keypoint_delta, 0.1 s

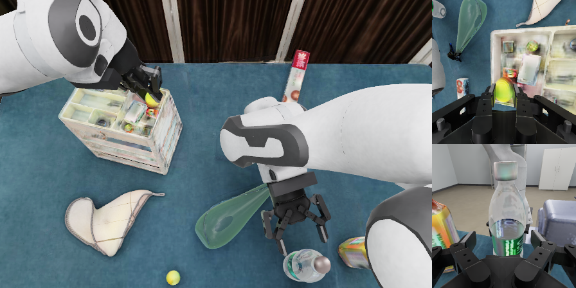R 192 728 50, 29 29 -91, -95 2 -30, 85. L -144 593 351, 31 95 -9, -91 33 25, 25. Camera 860, 0 93 37, 100 0 0

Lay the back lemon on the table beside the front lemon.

R486486535501496496492490496 L492461499521492495475509507
